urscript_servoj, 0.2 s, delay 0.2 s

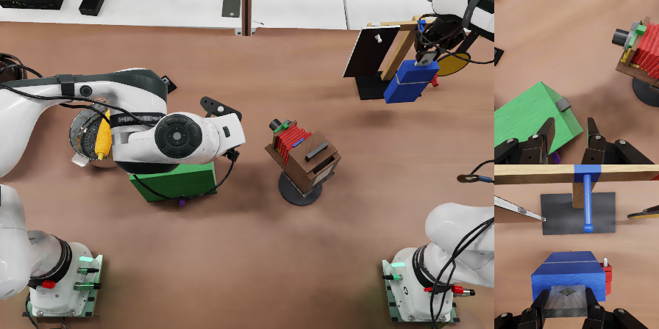R joints -38 5 38 -108 -4 113 -3, 584 -543 311, 2 -2 -100, 9 -100 2, 45. L joints -68 -16 -2 -135 29 130 -60, 257 69 329, 43 -9 -90, -42 -90 -12, 40. Camera -151 -7 1105, 42 0 -91, 2 -100 1
servoj([-0.6568, 0.0917, 0.6553, -1.8880, -0.0784, 1.9725, -0.0558]) # right
rq_move(127) # right
servoj([-1.1889, -0.2766, -0.0377, -2.3588, 0.5107, 2.2756, -1.0558]) # left
rq_move(142) # left

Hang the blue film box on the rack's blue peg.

servoj([-0.6263, 0.2878, 0.6384, -1.6480, -0.1737, 1.8645, -0.0406]) # right
rq_move(241) # right
servoj([-1.1828, -0.3682, -0.1469, -2.4499, 0.5375, 2.1043, -1.3104]) # left
rq_move(141) # left
